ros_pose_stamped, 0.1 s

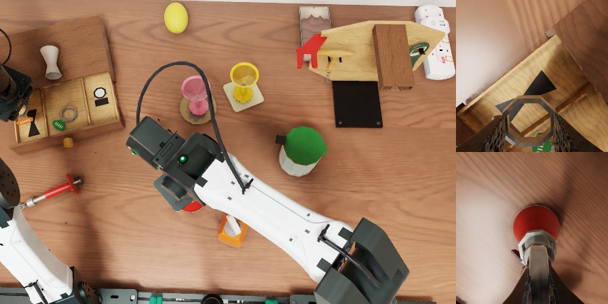R 232 58 136, 15 14 -98, 69 -72 0, 11. L 405 444 81, 8 19 -98, 93 -36 1, 36. Camera 47 -26 869, 32 1 -95, 3 -100 0
right_pose: {position: {x: 0.2324, y: 0.0580, z: 0.1360}, orientation: {x: -0.924, y: -0.369, z: -0.095, w: 0.040}}
right_gripper: {position: 0.0106}
left_pose: {position: {x: 0.4050, y: 0.4444, z: 0.0806}, orientation: {x: -0.819, y: -0.564, z: -0.089, w: 0.056}}
left_gripper: {position: 0.0360}

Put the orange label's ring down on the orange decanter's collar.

right_pose: {position: {x: 0.2335, y: 0.0589, z: 0.1311}, orientation: {x: -0.923, y: -0.370, z: -0.095, w: 0.042}}
right_gripper: {position: 0.0000}
left_gripper: {position: 0.0000}
